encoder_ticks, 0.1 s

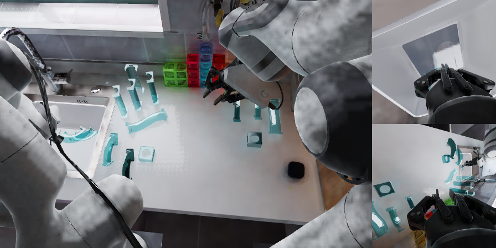R joints 23 3 -7 -137 51 133 -13, 455 12 377, -7 58 -81, 21 81 55, 38. L joints 49 41 -5 -126 -10 173 75, 403 610 120, 14 3 -99, 36 93 8, 7. Camera -106 -12 1117, 53 11 -84, 10 -99 -6
2306,2081,1972,490,2631,3563,1903,38,2610,2517,1986,612,1932,4019,2904,7

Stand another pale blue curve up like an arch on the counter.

2330,2102,1997,497,2661,3612,1929,38,2615,2392,1960,467,1876,4082,2853,0
